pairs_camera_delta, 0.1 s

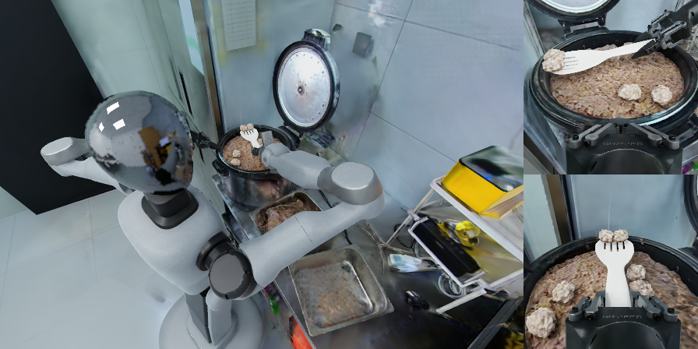R -23 -126 1106, -24 -21 95, 96 -22 19, 34. L -205 -127 1127, 79 33 52, 14 72 -68, 0. Camera 1019, 0 -69 -73

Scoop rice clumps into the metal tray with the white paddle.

R: position x=+10 y=+15 z=-20 rotation rx=+4.9 ry=-1.7 rz=+0.9 grip=-34 | L: position x=-3 y=+5 z=+4 rotation rx=-0.6 ry=-0.8 rz=+0.4
